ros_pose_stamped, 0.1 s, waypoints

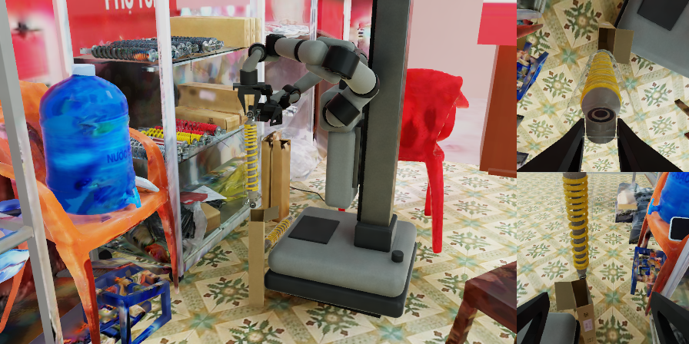R 296 22 615, -2 97 -26, 100 2 0, 83. L 250 227 702, -3 0 -100, -92 -39 2, 26. Camera -362 1679 1071, 35 -87 -34, -93 -37 0
right_pose: {position: {x: 0.2959, y: 0.0224, z: 0.6147}, orientation: {x: -0.555, y: -0.568, z: -0.425, w: 0.435}}
right_gripper: {position: 0.0832}
left_pose: {position: {x: 0.2502, y: 0.2267, z: 0.7016}, orientation: {x: 0.835, y: -0.550, z: -0.010, w: 0.008}}
left_gripper: {position: 0.0260}

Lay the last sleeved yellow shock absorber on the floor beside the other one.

right_pose: {position: {x: 0.2965, y: 0.0216, z: 0.6141}, orientation: {x: -0.559, y: -0.566, z: -0.425, w: 0.432}}
right_gripper: {position: 0.0841}
left_pose: {position: {x: 0.2610, y: 0.1935, z: 0.7194}, orientation: {x: 0.833, y: -0.554, z: -0.003, w: 0.003}}
left_gripper: {position: 0.0000}
